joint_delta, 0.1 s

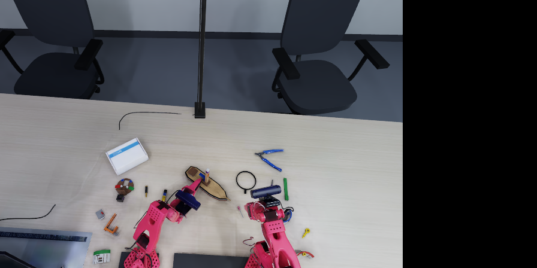R joints -15 -54 49 67 91, 158 -146 95, 46 11 -88, 23 -97 0, 18. L joints 33 40 41 -72 3, 255 26 41, 84 -52 -17, -15 8 -99, 16. Camera -105 24 878, 57 0 -82, 4 -100 3

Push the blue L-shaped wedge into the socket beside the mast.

R500500500500500499 L493454483523502499
